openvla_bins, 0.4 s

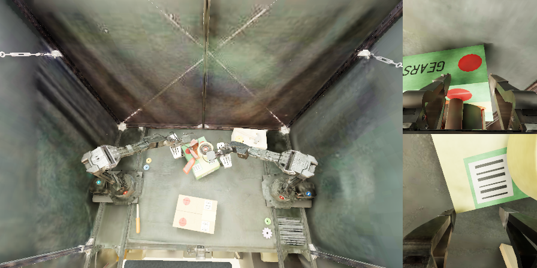R 111 167 1089, -24 48 84, -26 -87 42, 55. L -122 105 1122, 40 31 86, -28 -86 43, 54. Camera 1137, 1 -44 -90

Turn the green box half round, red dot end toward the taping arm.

129 105 139 129 103 76 251 128 152 117 128 101 76 248
